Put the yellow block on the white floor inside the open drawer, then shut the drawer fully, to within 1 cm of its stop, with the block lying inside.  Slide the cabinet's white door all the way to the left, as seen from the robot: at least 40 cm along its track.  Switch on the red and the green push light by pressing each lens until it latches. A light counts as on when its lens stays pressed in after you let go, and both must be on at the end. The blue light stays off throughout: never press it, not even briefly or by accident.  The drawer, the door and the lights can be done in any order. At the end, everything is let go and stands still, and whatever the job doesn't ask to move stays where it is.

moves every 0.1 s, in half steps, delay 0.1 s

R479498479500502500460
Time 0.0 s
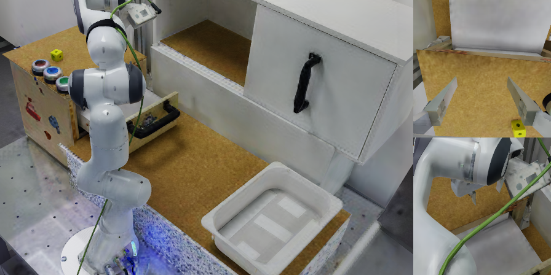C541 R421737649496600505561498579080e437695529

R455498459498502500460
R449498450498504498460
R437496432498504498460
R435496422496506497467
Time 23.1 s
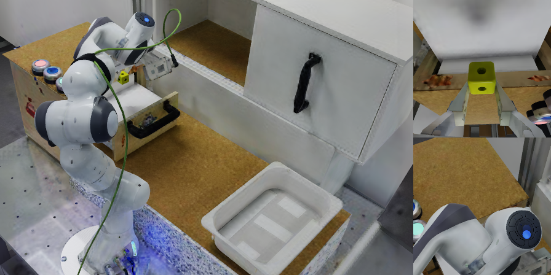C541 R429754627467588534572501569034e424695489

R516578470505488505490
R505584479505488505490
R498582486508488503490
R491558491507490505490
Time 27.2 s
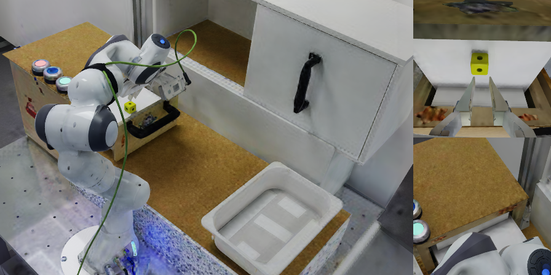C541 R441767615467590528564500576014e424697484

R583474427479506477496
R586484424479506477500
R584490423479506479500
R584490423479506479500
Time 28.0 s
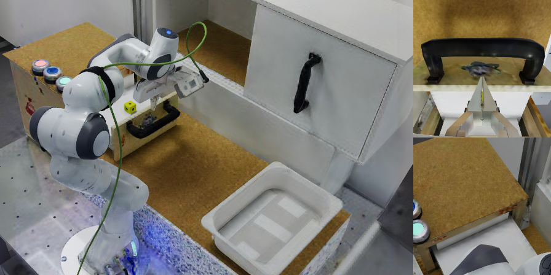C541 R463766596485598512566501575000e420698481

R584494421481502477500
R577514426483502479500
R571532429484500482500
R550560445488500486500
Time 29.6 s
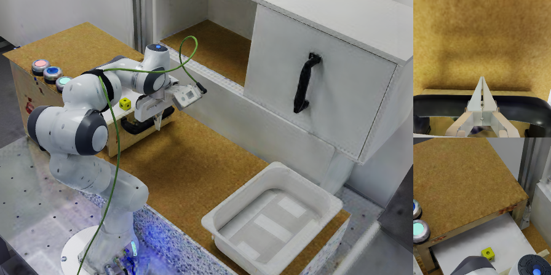C541 R466784591500600499564501577000e419698484

R413488584500506500500
R413488586502506502500
R413488586502506502500
R413488584502506502500
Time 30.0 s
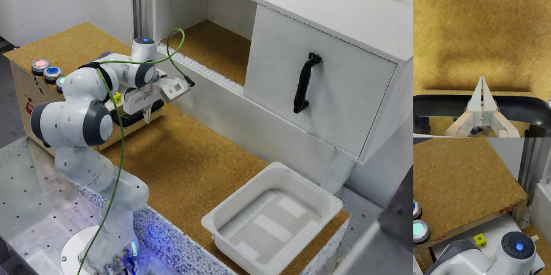C541 R455784600500600499564500577000e421696488

R413488584500506502500
R413488586500506502500
R415488583502506502500
R422490578502506502500
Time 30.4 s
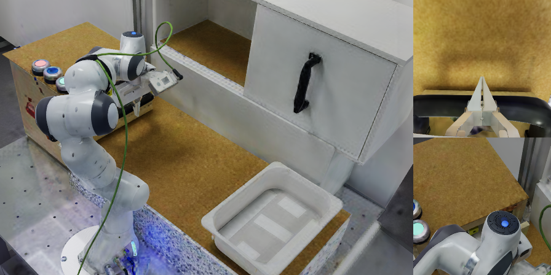C541 R444784610501600499564500577000e423694495

R436490565502506502500
R448490555502506502500
R457490548502506502500
R470490538
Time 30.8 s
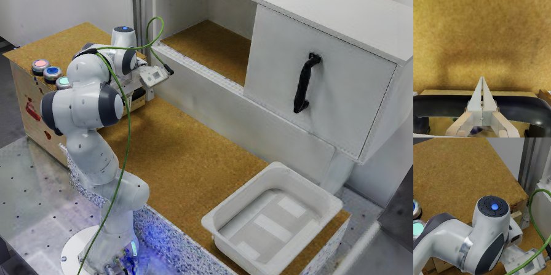C541 R436784617500600499564501576000e425693501

R472490536
R475490535
R475490535
R475490533
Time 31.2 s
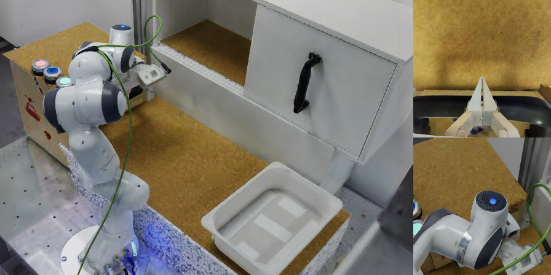C541 R433784619499600499565501576000e426693503

R475490533
R475490533
R477490533
R480490529
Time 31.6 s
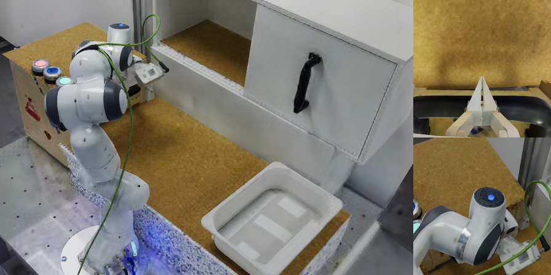C541 R431784621499600499565502576000e427693505

R480490529
R480488529
R480488529
R480488529
R480488529
R480488529
R480488529
R501482508
R524478489
R533474481
R556466466504508499500
R572462450506512499500
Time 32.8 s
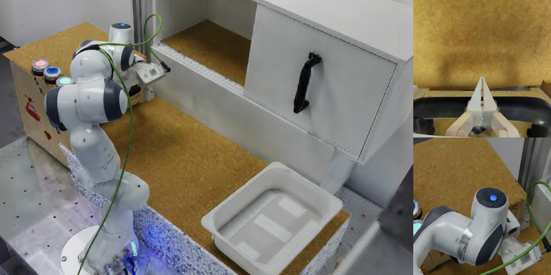C541 R433783621499600500566501575000e427693504

R580460439508516499500
R582456435512522500500
R584452435514526498500
R584450437516528498500
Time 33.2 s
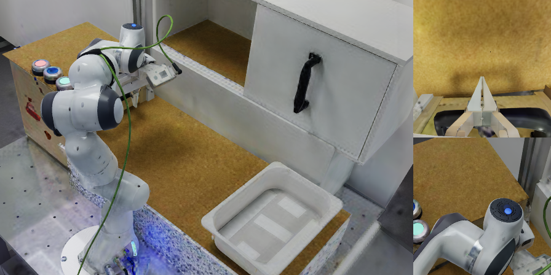C541 R444778616499600504572499570000e425694497

R584450439518530499500
R581452443518530499500
R581454445518530499500
R582454447518532499500
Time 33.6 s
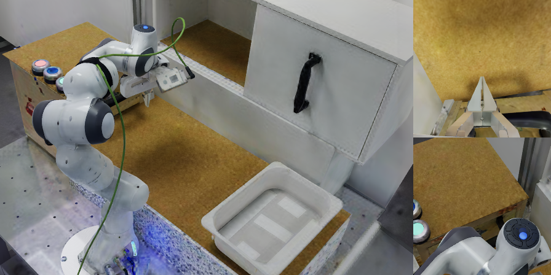C541 R457772609500599512581494559000e421696488

R582454449520532499500
R582456451520534499500
R582456453520534499500
R581456455520534499500
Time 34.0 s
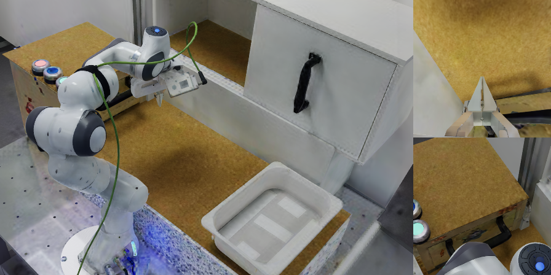C541 R469765603501598520588489546000e417699482

R581456455520536499500
R581456455520536501500
R581456455520536501500
R581456457520536501500
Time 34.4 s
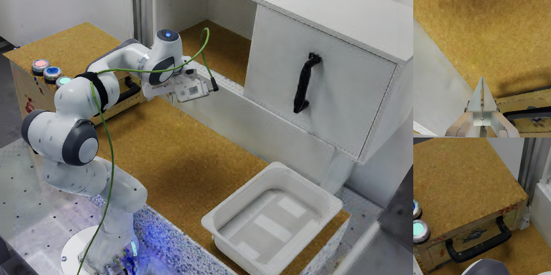C541 R482759597504596528594486532000e414701479

R581454457520538499500
R581454457520538499500
R579454457518538499500
R579454457518536501500
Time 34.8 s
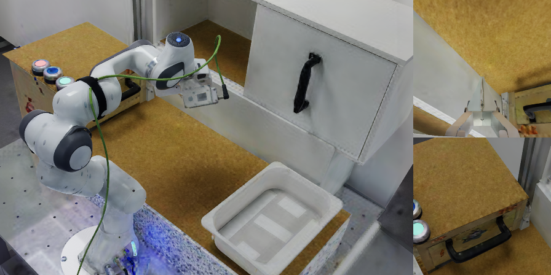C541 R494753591509593536597484516000e411703477

R581452457518536501500
R583450459520536501500
R585446460520536501500
R584444462520536501500
